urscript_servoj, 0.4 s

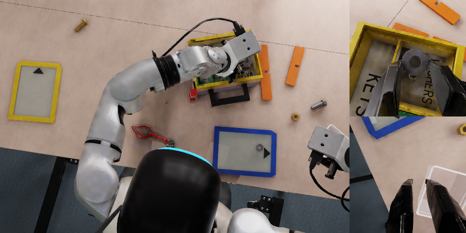R joints -65 -105 74 1 34 1 69, 215 -287 99, 3 26 -97, 99 -16 -1, 15. L joints -86 21 -70 35 -80 44 5, 384 -62 77, 45 -51 -73, -74 -67 1, 29. Camera 56 7 920, 17 6 -98, 30 -95 0
servoj([-1.1364, -1.8240, 1.2946, 0.0175, 0.5904, 0.0241, 1.2041]) # right
rq_move(209) # right
servoj([-1.5019, 0.3662, -1.2152, 0.6026, -1.3912, 0.7705, 0.0901]) # left
rq_move(164) # left

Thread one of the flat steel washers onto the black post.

rq_move(208) # right
servoj([-1.5302, 0.3769, -1.2107, 0.5993, -1.4155, 0.8567, 0.1006]) # left
rq_move(255) # left
